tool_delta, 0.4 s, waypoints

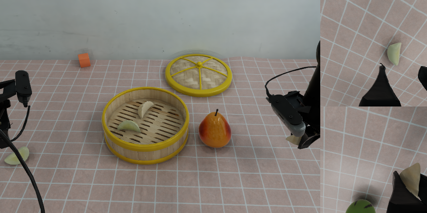R 305 456 387, 0 100 -3, -23 3 97, 22. L -344 441 394, -2 100 2, 41 2 -91, 53. Camera 532, 0 68 74, 100 1 0

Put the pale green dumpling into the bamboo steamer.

R500502488499500500494 L503501499501501502501
